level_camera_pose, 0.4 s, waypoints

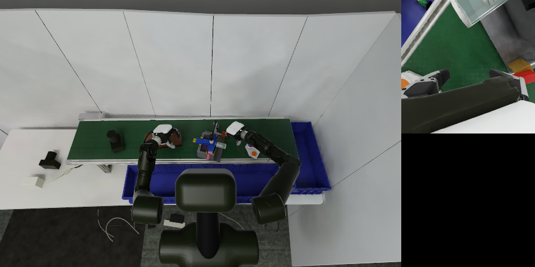R 175 1215 656, 2 100 -8, -68 8 73, 59, tips -7 110 175, -8 187 179, -15 118 112, -34 121 109, -54 124 107. L -161 1087 587, 47 88 -11, 25 -1 97, 57, tips 7 115 171, 9 192 173, 20 125 109, 38 127 108, 58 129 106. Camera 1270, -2 86 51, 100 2 0
R544804414502600492432508573059t500500500i500500500m500500500r500500500l500500500 L460772397547588489525499597057t500500500i500500500m500500500r500500500l500500500

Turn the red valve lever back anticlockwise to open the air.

R546803415505600493433509574065t500501500 L460772397547588489525499597065t500501500i500499500
